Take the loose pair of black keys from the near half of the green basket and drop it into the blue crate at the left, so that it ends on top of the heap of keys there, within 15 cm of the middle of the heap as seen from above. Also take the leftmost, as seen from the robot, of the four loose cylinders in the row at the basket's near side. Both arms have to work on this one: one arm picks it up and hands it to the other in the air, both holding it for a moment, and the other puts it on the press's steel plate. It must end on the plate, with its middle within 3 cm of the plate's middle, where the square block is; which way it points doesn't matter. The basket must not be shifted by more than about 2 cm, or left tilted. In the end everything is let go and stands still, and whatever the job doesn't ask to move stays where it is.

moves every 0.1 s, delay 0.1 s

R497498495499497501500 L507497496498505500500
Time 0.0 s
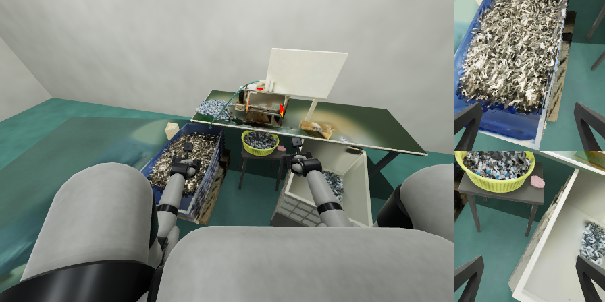C546 R589654386516565575598478498089e575603268 L449661384489569572598519496089e456604268

R497494490499493501500 L514494491497509501500
R492492481498488502495 L523489485495516501494
R490492474496485502495 L529492477493520501494
R488492470495483502492 L530491475492521502492
R487491468496481502495 L530490475492522502495
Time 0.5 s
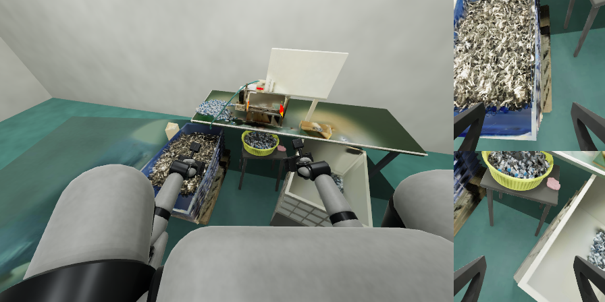C546 R584650379501567575597482515083e583603260 L461656378505574567594520471082e448602265

R486490468496481502493 L532488476492522501493
R487490467495481502495 L530485478492522502495
R489487469496481502492 L530483481493523502492
R489487469496481502495 L530483481494523502495
R487489468496481503492 L529483480493522503493
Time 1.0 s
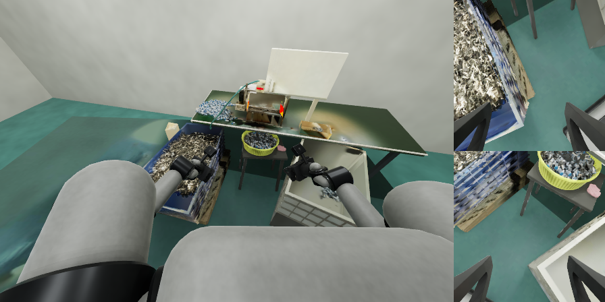C546 R575644362470571564585490551070e598596246 L480651363530584546570513430069e434591266

R486488468496481502495 L530483480493522503495
R485488468496481502493 L529481483495522503492
R484487469497481503500 L528481484495522502495
R487489471497482502493 L529482484495522502493
R487491473496483502500 L528481486495521502500
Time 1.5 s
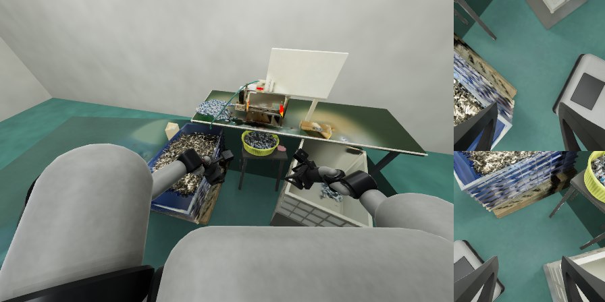C546 R568639348450571549568497574059e607589239 L496646351540589521540503408058e429581273

R489492479497488501500 L521485491497516501500
R493493486498491501500 L514489497499511501500
R495496492499495501500e507490500 L507494500500505501500
R499497497e506493501 L505496501
R502498500 L502497503
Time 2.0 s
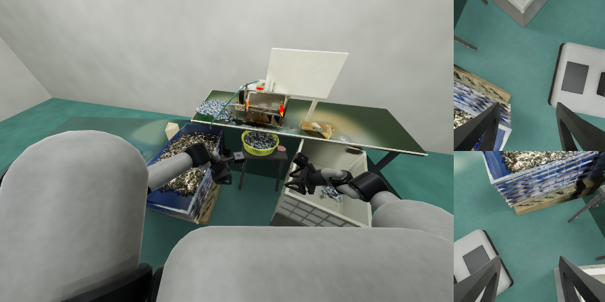C546 R564636340441571538555502583056e611584237 L503641346542591507520498402054e429574280

R501497501 L502497503
R500497501 L502497503
R500497501 L502497503
R500497501 L501498502
R500498501
hold
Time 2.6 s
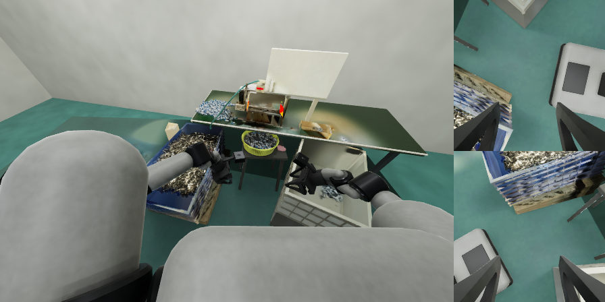C546 R564636340441572538555501583056e612584237 L504641346542591507519499402054e429574280

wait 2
R500507499e500506500 L500507500e500507500
R500514499e500513500 L500514500e500514500
R500518500e501519500 L500519499e499519501
R501523500e501524501 L500524497e498523501
R501524500e501524500 L500524498e499524500
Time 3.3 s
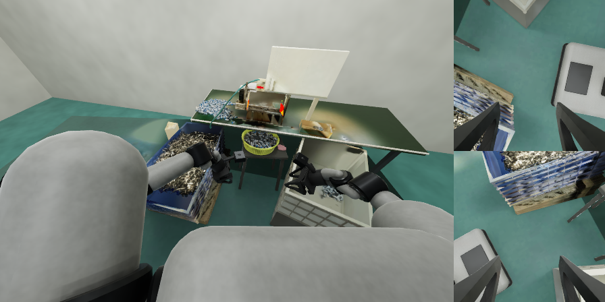C546 R564636340441571538554500584056e611583237 L504641347541591508519500402054e429575280

R501523500e502523501 L499523498e498523501
R501524500e502525501 L500524498e498524501
R502525500e501525500 L500525498e499524501
R502523501e502524500 L500523498e498523501
R502524501e502526501 L500524498e498525501
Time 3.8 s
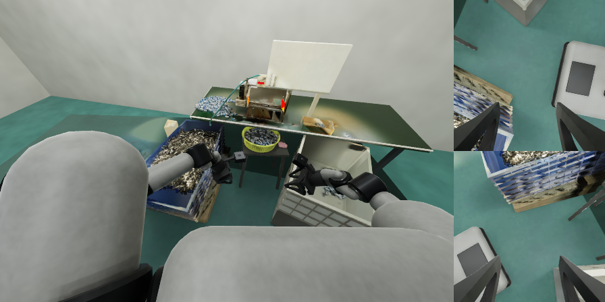C546 R563637340441571538554501584056e611583237 L504642347541591508519500402054e429575280

R502524500e502526500 L499524499e498524501
R502522500e503524501 L499523498e498523501
R501524500e503526501 L499524498e497524502
R501524501e502526501 L500524498e498524501
R500524500e501525501 L499524499e499523501
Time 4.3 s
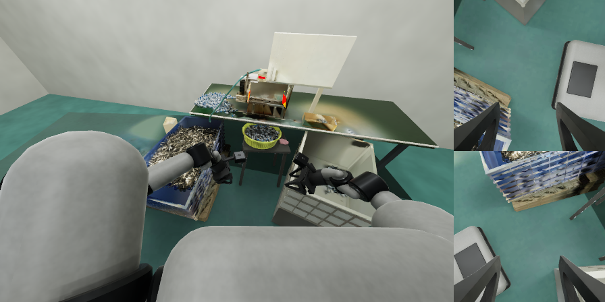C546 R564636340441571538555500584056e611583237 L504641347542591508519500402054e429575280

R501523500e502523500 L499523499e498523501
R502524500e502525500 L500524499e498524501
R502525500e501525500 L500524498e499524501
R502522500e502524501 L500522499e498523501
R501524500e503525501 L500524499e498525501
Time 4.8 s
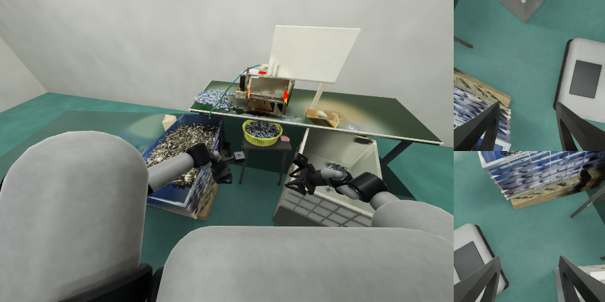C546 R564637340441571538555500584056e611584237 L504642347541591508519500402054e429575280

R501525500e502525501 L499525498e498524501
R501525500e501524500 L499523498e499523500
R501523500e501523500 L499522498e498522501
R502524500e501525500 L499525498e498524501
R502524501e501525500 L499524498e499523500
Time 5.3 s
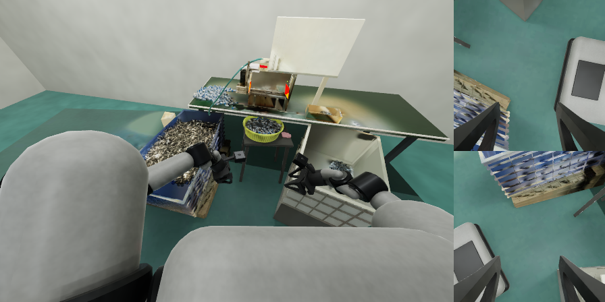C546 R563636340441571537554501584056e611583237 L504641347542591508519500402054e429575280

R502522501e502524501 L499522499e498522501
R501524500e502525500 L499524499e498524501
R502525500e501525500 L499525499e499524501
R502523500e502524500 L500523498e498523501
R501518500e503520501 L500518498e498519501
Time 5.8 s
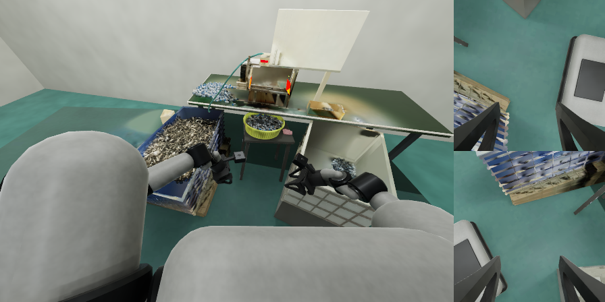C546 R563637340441571538554501584056e611583237 L504642347541591508519500402054e429574280

R502513500e502513501 L499512498e498512501
R502507500e502508501 L499507498e498507501
R502506500e502506501 L500506498e498506501
R501506501e502507501 L499506499e498506501
R502506501e502507501 L499506498e498506501
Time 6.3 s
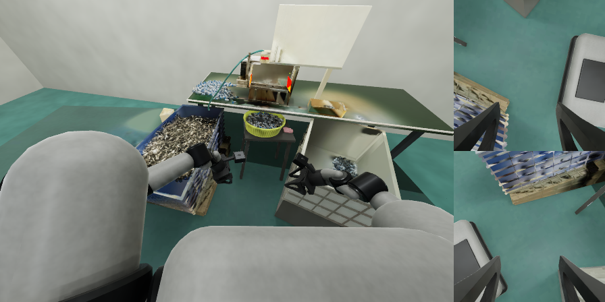C546 R563637340441571538554501584056e611584237 L504642347541591508519500402054e429575280

R502507500e503508500 L500507498e498507501
R503506501e503508501 L500506499e498507502
R502508501e502508500 L499507500e498507501
R501507500e500506500 L499506498e499505500
R501506499e500506500 L499506498e499504500
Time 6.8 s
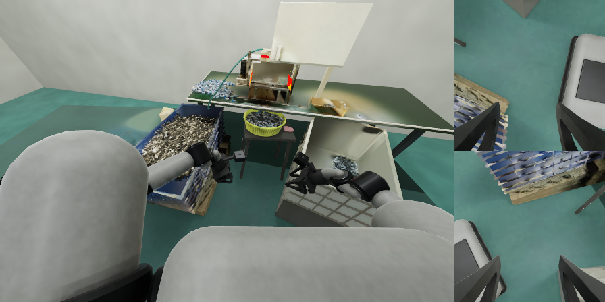C546 R564635341441571538554501584056e612583237 L504641347542590508519500402054e429575280

R502507499e501506500 L498506498e499505500
R502507500e501506500 L499506498e498505500
R501507500e501507501 L499507498e498506500
R501506500e501508500 L499507498e498506500
R502507501e502508500 L499507498e498507501
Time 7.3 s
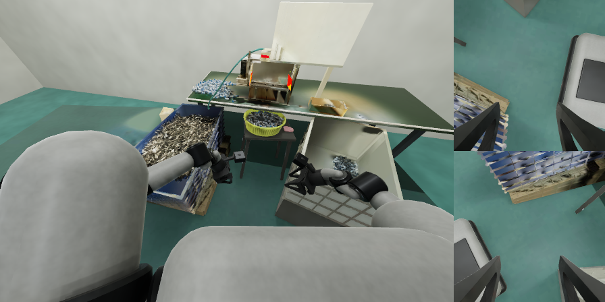C546 R563636340441572538554500584056e611584237 L504641347542591508519500402054e429575280

R502507500e503508501 L499507498e498507501
R502506500e503507501 L500506499e498506502
R502506500e502506500 L499505499e498505501
R501505499e500504500 L498504498e499502500
R500503500e500502500 L499503498e499501499
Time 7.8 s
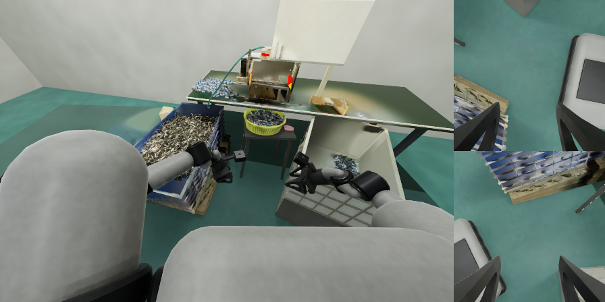C546 R564635341441571538554501584056e612583237 L504640347542591508519500402054e429574280

R500503500e500502500 L499503498e499501499
R501502500 L499502499
R501502500 L499502499
R500502500
hold
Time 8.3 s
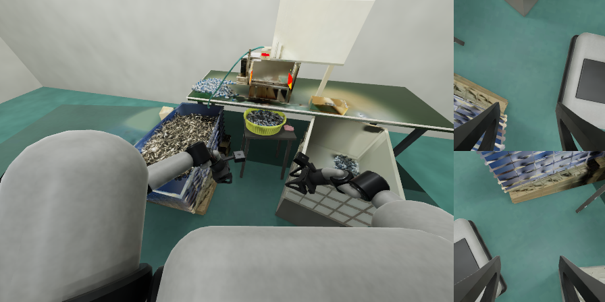C546 R564635340441571538555501584056e612583237 L504641347542591508519499402054e429574281

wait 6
B505500498
B510501496
B515501494
B518501493
B519501493
B519502493
B518502493
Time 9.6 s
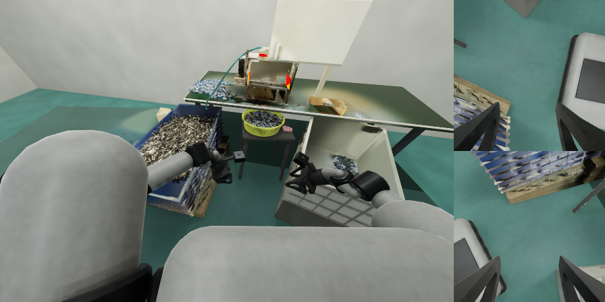C546 R564635340441572538555501584056e612583237 L504641347542591508519499402054e429574280

B518502493
B518502493
B518502493
B519502493
B519502493
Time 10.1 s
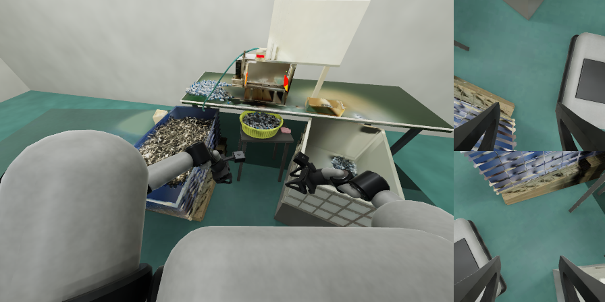C546 R564635340441572538555501584056e612583237 L504641347542591508519499402054e429574280

B519501493
B519501493
B518501493
B518501493
B518501493
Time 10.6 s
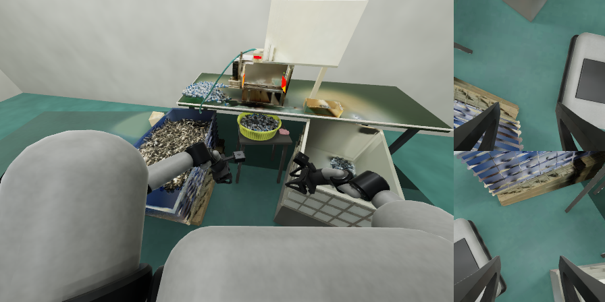C546 R564635340441572538555501584056e612583237 L504641347542591508519499402054e429574280

B518502493
B519502493
B519502493
B519501493
B519501493
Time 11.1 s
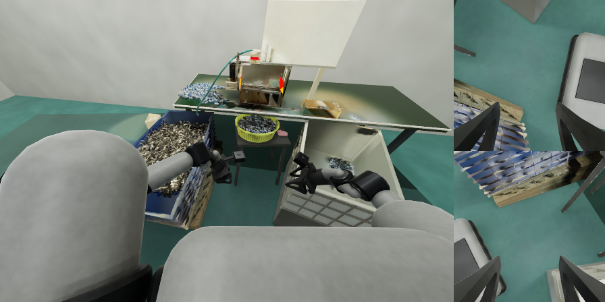C546 R564635340441572538555501584056e612583237 L504641347542591508519499402054e429574280

B519501493
B518501493
B518501493
B518501493
B519501493
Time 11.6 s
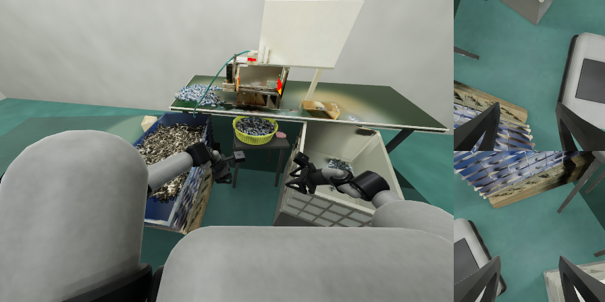C546 R564635340441572538555501584056e612583237 L504641347542591508519499402054e429574280

B519501493
B519501493
B519501493
B518500493
B518500493
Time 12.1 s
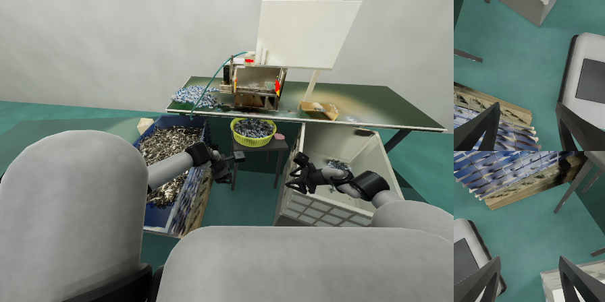C546 R564635340441572538555501584056e612583237 L504641347542591508519499402054e429574280

B518500493
B519500493
B519500493
B519501493
B519501493
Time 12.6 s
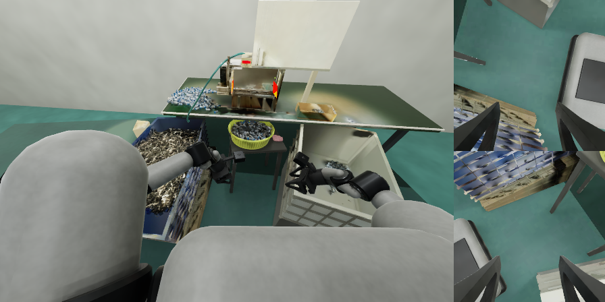C546 R564635340441572538555501584056e612583237 L504641347542591508519499402054e429574280

B519501493
B519500493
B519500493
B518500493
B518500493
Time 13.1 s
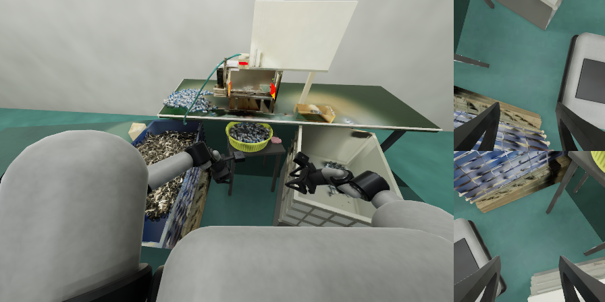C546 R564635340441572538555501584056e612583237 L504641347542591508519499402054e429574280

B518501493
B519501493
B519501493
B519500493
B519500493
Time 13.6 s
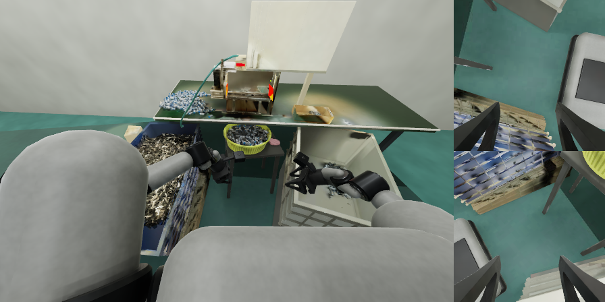C546 R564635340441572538555501584056e612583237 L504641347542591508519499402054e429574280

B519500493
B519500493
B519500493
B518501493
B518501493
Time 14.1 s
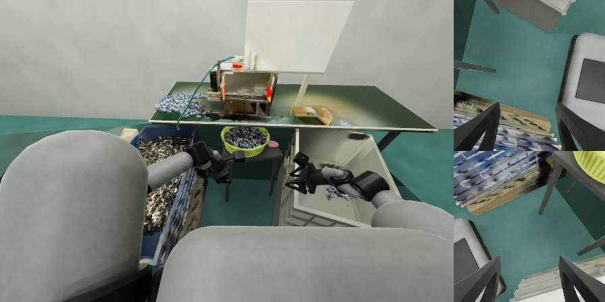C546 R564635340441572538555501584056e612583237 L504641347542591508519499402054e429574280

B518501493
B519500493
B519500493
B519500493
B519500493
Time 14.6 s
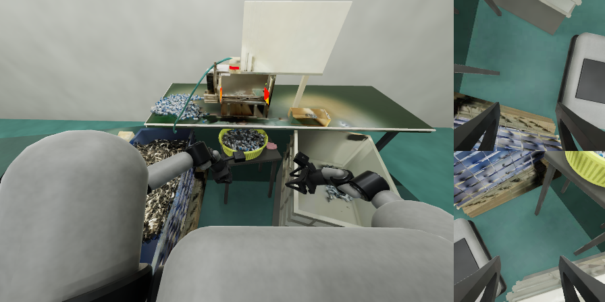C546 R564635341441572538555501584056e612583237 L504641347542591508519499402054e429574280

B519501493
B519501493
B519501493
B518500493
B518500493
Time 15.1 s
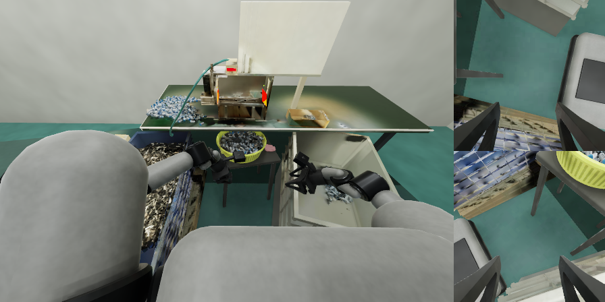C546 R564635341441572538555501584056e612583237 L504641347542591508519499402054e429574280

B518500495
B519500498
B519500499
B519500500
B519499500
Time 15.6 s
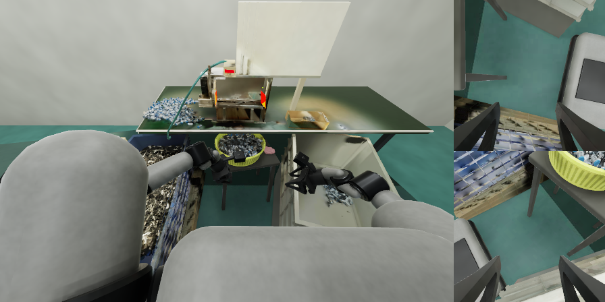C546 R564635341441572538555501584056e612583237 L504641347542591508519499402054e429574280

B519499500
B519499500
B519499500
B519500500
B519500500
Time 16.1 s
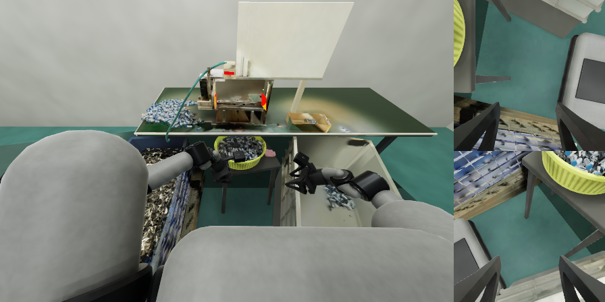C546 R564635341441572538555501584056e612583237 L504641347542591508519499402054e429574280

B519500500
B519499500
B519499500
B519499500
B519499500
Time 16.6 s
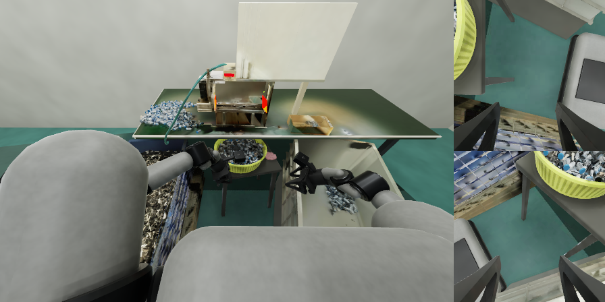C546 R564635341441572538555501584056e612583237 L504641347542591508519499402054e429574280

B519500500
B519500500
B519500500
B519499500
B519499500
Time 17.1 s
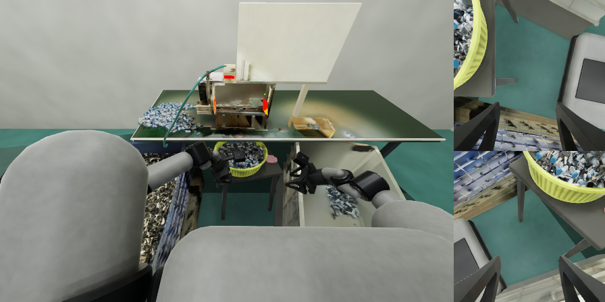C546 R564635341441572538555501584056e612583237 L504641347542591508519499402054e429574280

B520499500
B520499500
B519500500
B519500500
B519500500
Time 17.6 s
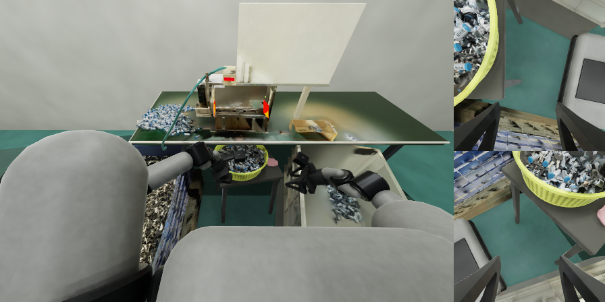C546 R564635341441572538555501584056e612583237 L504641347542591508519499402054e429574280

B519499500
B519499500
B519499500
B519499500
B519500500
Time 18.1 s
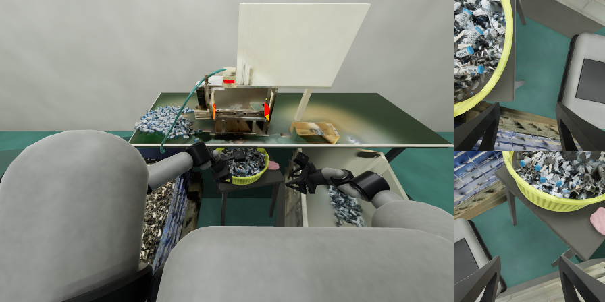C546 R564635341441572538555501584056e612583237 L504641347542591508519499402054e429574280

B519500500
B519500500
B519499500
B519499500
B519499500
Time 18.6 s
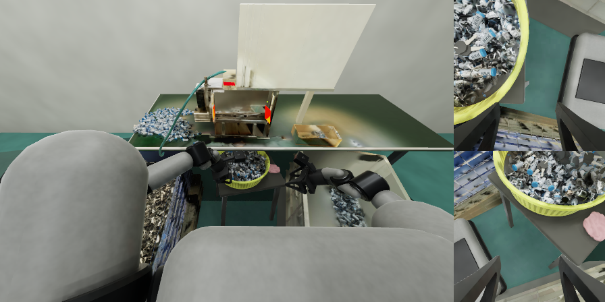C546 R564635341441572538555501584056e612583237 L504641347542591508519499402054e429574280

B519499500
B519500500
B519500500
B519500500
B519499500
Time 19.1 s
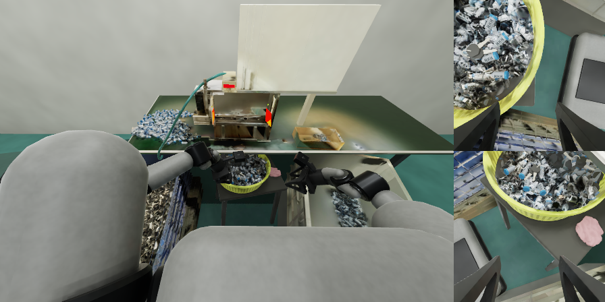C546 R564635341441572538555501584056e612583237 L504641347542591508519499402054e429574280

B519499500
B519499500
B519499500
B519500500
B519500500
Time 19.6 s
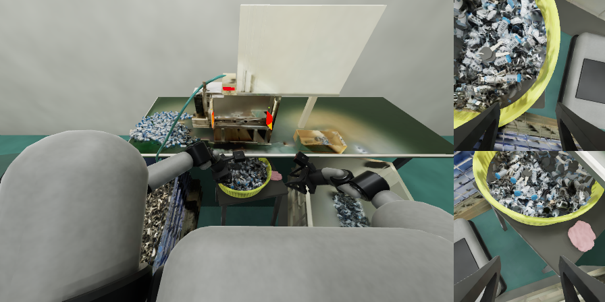C546 R564635341441572538555501584056e612583237 L504641347542591508519499402054e429574280

B519500500
B519499500
B519499500
B519499500
B519499500
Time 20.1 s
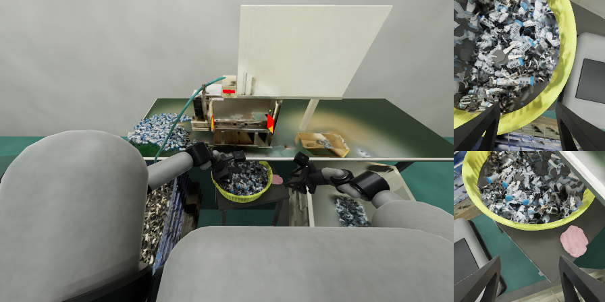C546 R564635341441572538555501584056e612583237 L504641347542591508519499402054e429574280

B514500500
B509500500
hold
hold
hold
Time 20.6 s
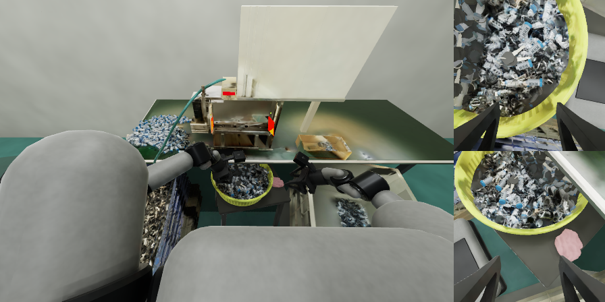C546 R564635341441572538555501584056e612583237 L504641347542591508519499402054e429574280

hold
L502503501501505502500
L503504501502510503500
L504505503503517505500
L505505506504521507500
L507505506505523508495
L508505507505523507495
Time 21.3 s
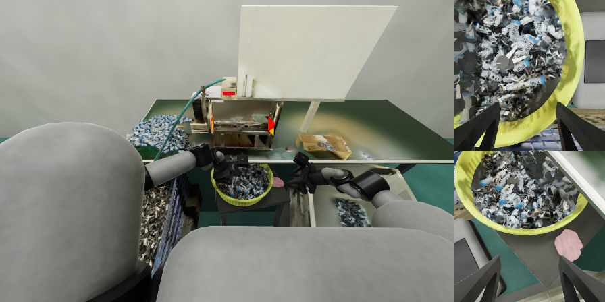C546 R564635341441572538555501584056e612583237 L506643347535593502494505400053e431570284

L508506506505524507495
L507506506505524508500
L507506505505524508500
L507506505505523508500
L507507505505523508500
